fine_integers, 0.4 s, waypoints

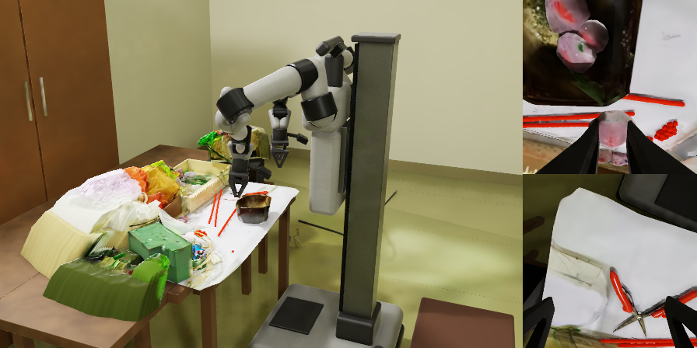R 249 -250 137, 0 0 -100, -36 93 0, 89. L 290 63 108, 8 4 -100, -33 94 1, 20. Camera -436 1681 831, 34 -87 -34, -93 -37 0
24860,-25030,13726,-5748,30854,53,8931,28973,6322,10823,-5085,30092,331,2037

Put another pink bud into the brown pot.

24856,-25018,13725,-5745,30861,72,8994,22904,94,10327,-4283,31018,63,748
